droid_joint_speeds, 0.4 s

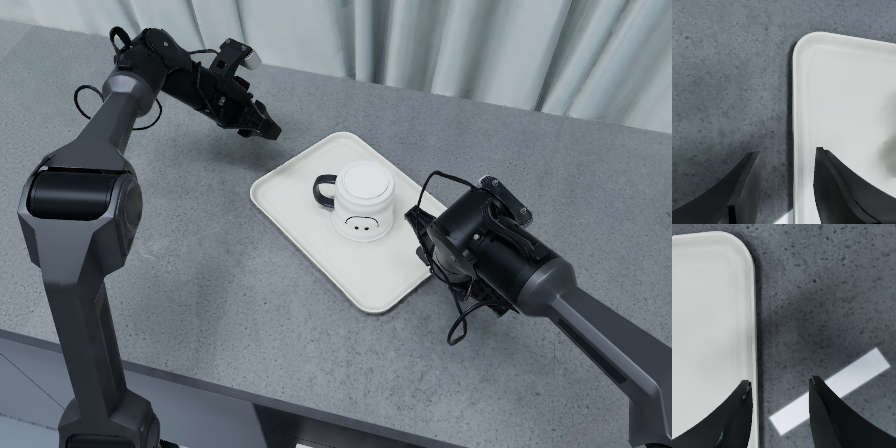R joints 49 98 -84 -19 66 91, 303 -46 85, 38 -1 -93, -54 -82 -21, 29. L joints 13 114 -101 -40 67 52, 482 272 84, 39 -49 -78, -51 -82 26, 29. Camera -114 -4 720, 57 16 -81, 27 -96 0

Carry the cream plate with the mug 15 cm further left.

done
